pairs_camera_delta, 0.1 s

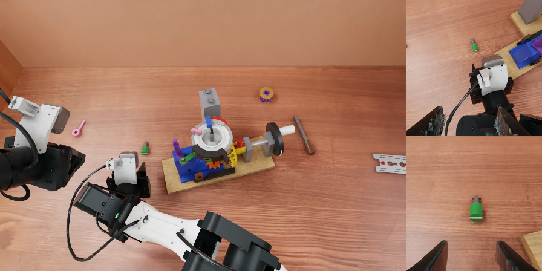R -186 87 759, 1 -54 84, 100 -2 -3, 39. L -249 37 509, 22 -8 97, 96 22 -20, 42. Camera 754, -6 -49 -87

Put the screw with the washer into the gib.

R: position x=+3 y=+5 z=+19 rotation rx=+1.5 ry=+2.2 rz=+0.4 grip=+1 | L: position x=+0 y=+0 z=+0 grip=+1
